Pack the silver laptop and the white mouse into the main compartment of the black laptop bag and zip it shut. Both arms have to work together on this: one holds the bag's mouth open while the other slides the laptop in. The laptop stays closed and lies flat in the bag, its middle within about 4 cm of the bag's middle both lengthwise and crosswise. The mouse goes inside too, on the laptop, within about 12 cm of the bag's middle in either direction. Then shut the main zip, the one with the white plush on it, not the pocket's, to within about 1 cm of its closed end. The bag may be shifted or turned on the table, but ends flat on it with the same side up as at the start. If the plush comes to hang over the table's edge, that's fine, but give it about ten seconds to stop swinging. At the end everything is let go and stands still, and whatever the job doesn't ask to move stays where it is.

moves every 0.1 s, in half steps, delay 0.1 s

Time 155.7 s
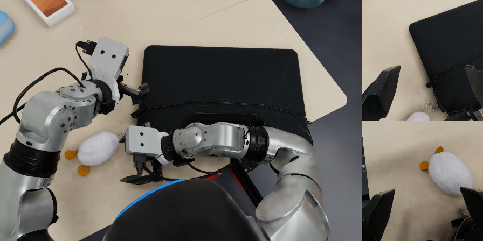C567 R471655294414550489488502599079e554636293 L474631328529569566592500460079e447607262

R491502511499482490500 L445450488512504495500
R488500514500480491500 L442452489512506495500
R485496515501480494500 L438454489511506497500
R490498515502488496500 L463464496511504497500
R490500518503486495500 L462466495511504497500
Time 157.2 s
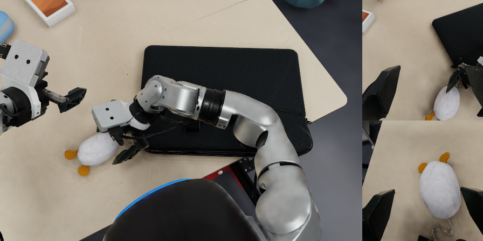C567 R463656301433561458449504586079e535624303 L451622322531565569591500459079e437600250

R487494523505488498500 L503486504
R487492523505488498500 L504492502
R492492518505494498500
R495492513
R498492508
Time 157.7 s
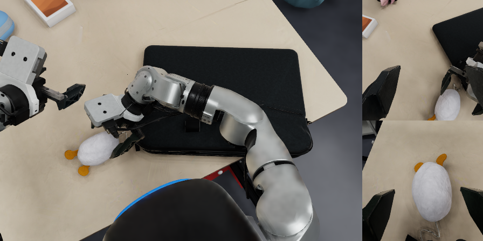C567 R461656303438563454443504582079e530623303 L452620323532563571591500458079e437600250

R496490507
R496490507
R496490507
R498492508
R499494506
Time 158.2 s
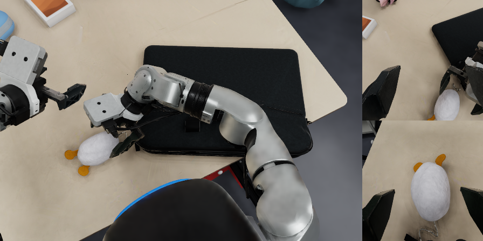C567 R461655304437564455443503582079e529622303 L452620323532563571591500458079e437600250

R498496504
hold
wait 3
R485520494
R470540488502498501500
R468554484
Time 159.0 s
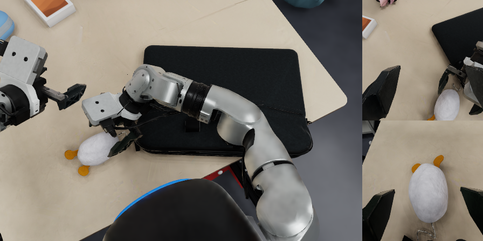C567 R458657303437563454443502582079e527623302 L452620323532563571591500458079e437600250

R475558491
R482558490
R487556491
R497540494
R501522498
